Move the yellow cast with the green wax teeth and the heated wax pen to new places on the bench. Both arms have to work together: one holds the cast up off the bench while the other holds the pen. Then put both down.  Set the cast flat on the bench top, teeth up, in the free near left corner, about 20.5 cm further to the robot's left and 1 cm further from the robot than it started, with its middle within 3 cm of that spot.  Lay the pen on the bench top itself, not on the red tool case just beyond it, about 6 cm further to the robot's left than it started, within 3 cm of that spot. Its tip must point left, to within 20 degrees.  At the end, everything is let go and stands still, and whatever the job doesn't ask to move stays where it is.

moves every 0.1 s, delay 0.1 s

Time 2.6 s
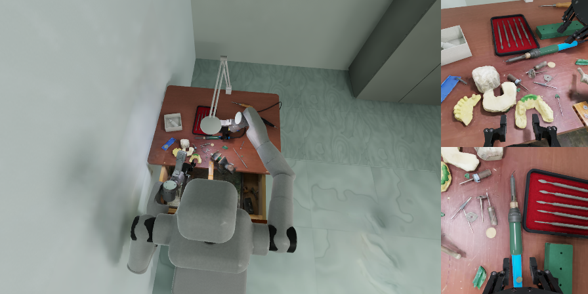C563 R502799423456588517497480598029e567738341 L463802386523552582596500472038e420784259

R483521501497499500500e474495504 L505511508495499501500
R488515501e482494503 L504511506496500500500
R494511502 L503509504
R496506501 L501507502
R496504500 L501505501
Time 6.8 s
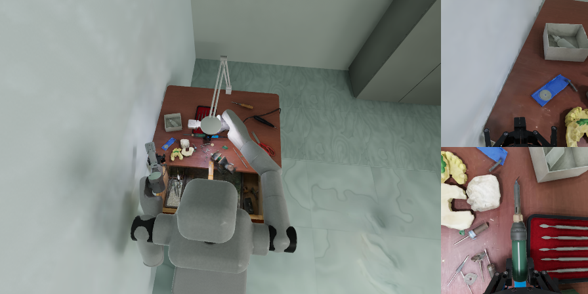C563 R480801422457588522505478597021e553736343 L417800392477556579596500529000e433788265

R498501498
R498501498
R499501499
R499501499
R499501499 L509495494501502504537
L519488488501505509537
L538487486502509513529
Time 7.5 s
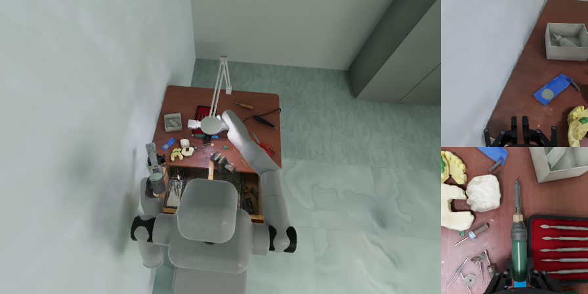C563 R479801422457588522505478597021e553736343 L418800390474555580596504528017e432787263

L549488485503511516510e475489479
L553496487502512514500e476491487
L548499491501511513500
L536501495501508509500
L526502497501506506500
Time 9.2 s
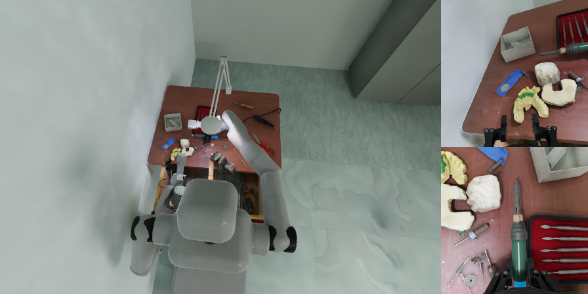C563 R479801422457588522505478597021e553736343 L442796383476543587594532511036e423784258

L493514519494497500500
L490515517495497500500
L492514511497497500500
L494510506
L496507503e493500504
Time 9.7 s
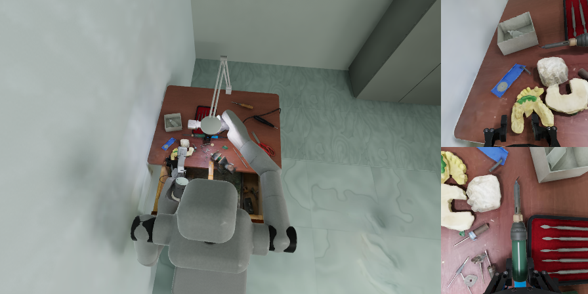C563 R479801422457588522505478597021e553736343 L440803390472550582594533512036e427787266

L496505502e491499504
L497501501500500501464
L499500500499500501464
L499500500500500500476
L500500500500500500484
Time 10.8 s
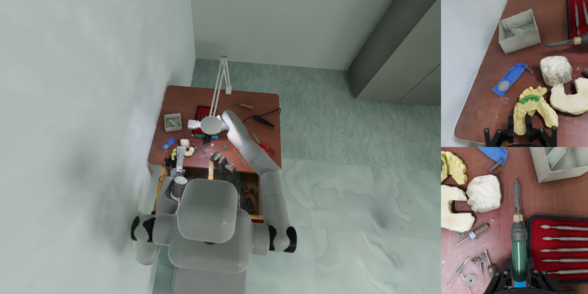C563 R479801422457588522505478597021e553736343 L439802390475552581595527512017e426787267

L491484499503497485490
L489487500503497485490
L492492500502498491490e498499498
L494496499e494499500
L498499500
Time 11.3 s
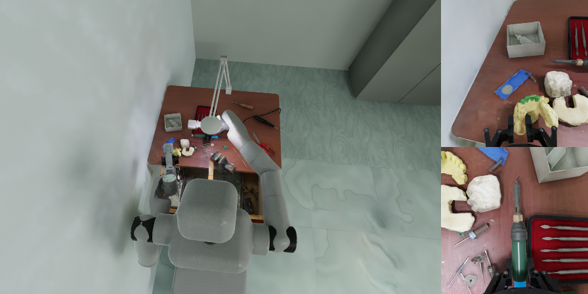C563 R479801422457588522505478597021e553737343 L436797390482554582598508516017e428787265

hold
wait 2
R498500498 L487500500500497499490
R496500496501501500490 L474500500499495498490
R497503497 L465500501499494497490
R500506499 L464501501500494497490e489499502
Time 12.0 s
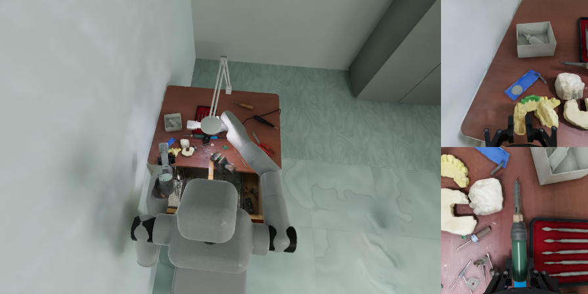C563 R478802421457587522505478597021e553737343 L428797390480555581598505520017e427787265

R502507501 L465507501500493497490e487497500
R501507501 L467513500499493498490
R500507500 L479520500499495498490
R500507500 L491524500500496498490
R501507501 L497522498
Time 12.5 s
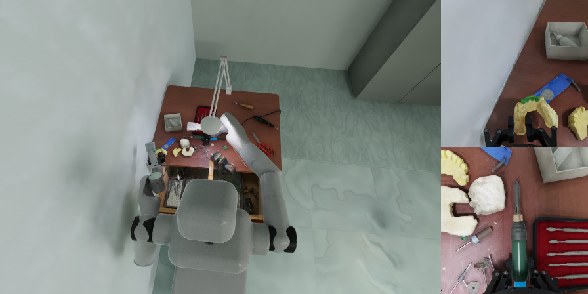C563 R478805421457587523506478597021e553739342 L416803392474556579595501530017e424786265

R501507501 L501517498
R500506500 L501510499
R500504500 L501506500
R500502500 L501503500
hold
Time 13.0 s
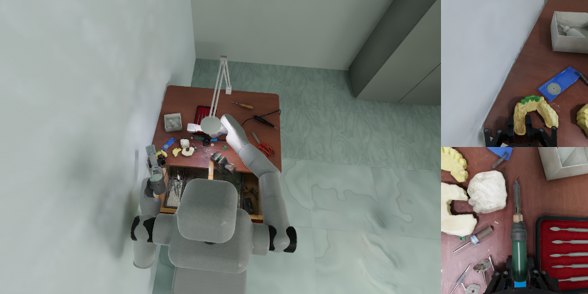C563 R478807421457587523506478597021e552740342 L416808391474557578595500531016e424786263

hold
hold
R500500501501500499514 L501501500499500500517
R500500501501500499506 L501501500499500500518
L500501500500500500515
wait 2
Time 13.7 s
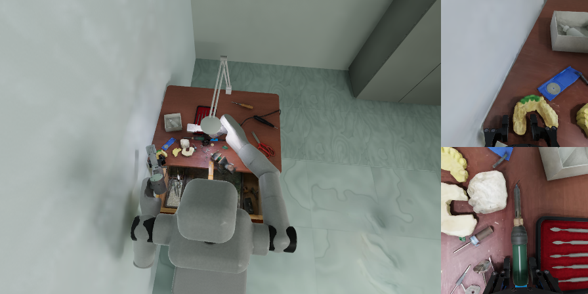C563 R478807421457587523506477597027e552740342 L416808391474557578595501531032e424786263

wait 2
R501495499 L500495499
R500490498 L501490498
R504481496500500500512 L502481496504500501512
R507474495500500501512 L502475495506500501512
R518464494500500501539 L502472492506500502533
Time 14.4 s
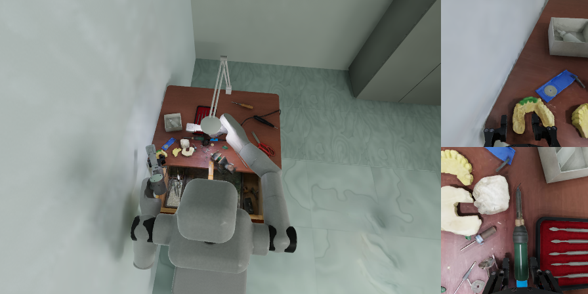C563 R478801419458588523505477597037e556738342 L417802390474554580595500530043e424786262

R528458492500500500532 L502469492506500502528
R521472498501500500520 L501481495504500501517
R509490502501501500505 L500494499
hold
hold
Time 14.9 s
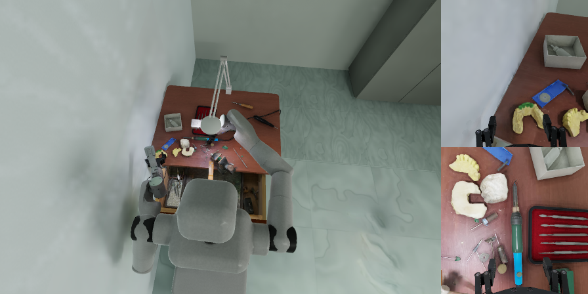C563 R485790417458588523506477597068e566735342 L417795388473549583595500530069e424784259

hold
hold
hold
hold
hold
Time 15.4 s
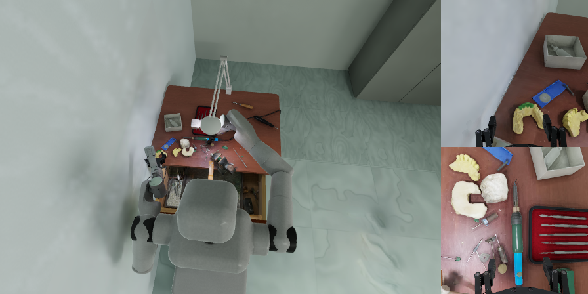C563 R485790417458588523506477597068e566735342 L417795388473549583595500530069e424784259

hold
hold
hold
hold
hold
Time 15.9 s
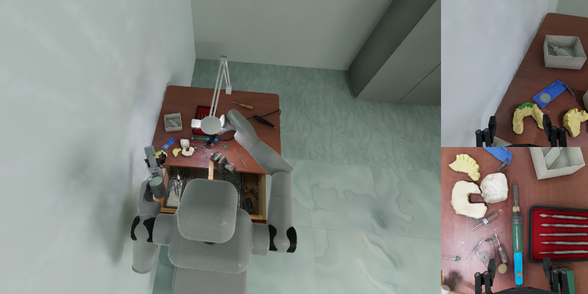C563 R485790417458588523506477597068e566735342 L417795388473549583595500530069e424784259

hold
hold
hold
hold
hold
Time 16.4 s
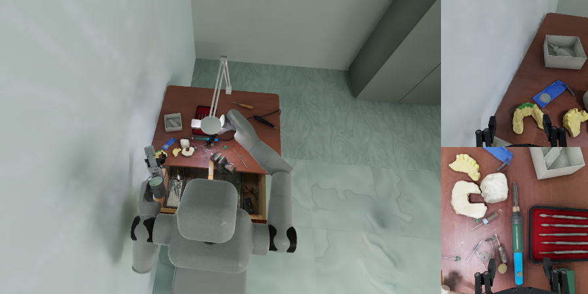C563 R485790417458588523506477597068e566735342 L417795388473549583595500530069e424784259

done
